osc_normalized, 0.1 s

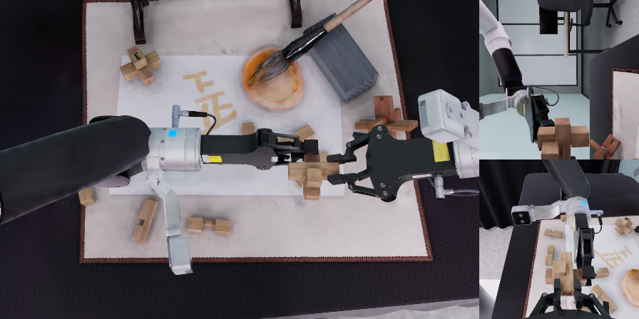R 353 -118 163, 3 92 -40, 100 -4 -1, 17. L 386 -82 140, -5 -100 0, -1 0 -100, 17. Camera 143 -5 860, 31 1 -95, -3 -100 -2

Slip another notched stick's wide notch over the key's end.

[0.000, 0.002, -0.015, 0.000, -0.003, 0.011, 1.00, 0.000, 0.000, 0.000, 0.000, 0.000, 0.000, 1.00]
